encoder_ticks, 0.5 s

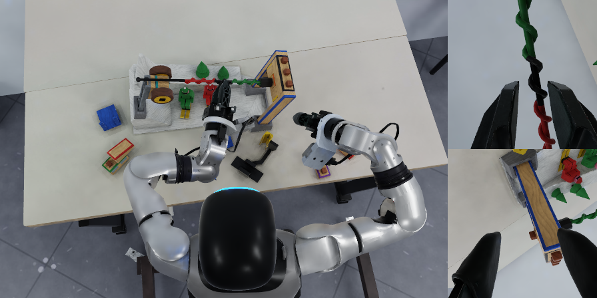R joints -38 -82 2 -12 -14 -44 64, 294 -165 188, 51 36 -78, 16 85 50, 47. L joints -82 40 -93 -15 62 74 -38, 390 21 191, 98 -18 -1, 7 46 -88, 24. Camera -32 36 1013, 31 -1 -95, -4 -100 0
1613,1114,2073,1911,1891,1543,2773,47,1109,2507,985,1878,2750,2886,1616,24

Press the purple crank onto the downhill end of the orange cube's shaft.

2064,1280,1618,1658,2002,1790,2846,49,1132,2527,953,1799,2955,2933,1448,25
